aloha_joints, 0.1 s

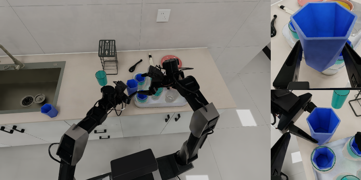R joints 11 105 -113 48 41 -31, 377 -162 261, 44 77 -46, 87 -49 2, 99. L joints -44 126 -106 -6 -16 7, 404 -117 184, 46 -85 -25, -88 -48 0, 60. Camera -3 -3 869, 49 -16 -85, -28 -96 2
[-0.761, 2.205, -1.846, -0.110, -0.272, 0.120, 0.57, 0.184, 1.835, -1.980, 0.839, 0.714, -0.538, 0.94]

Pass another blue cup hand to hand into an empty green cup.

[-0.766, 2.203, -1.857, -0.096, -0.266, 0.119, 0.19, 0.234, 1.864, -1.924, 0.725, 0.674, -0.495, 0.94]
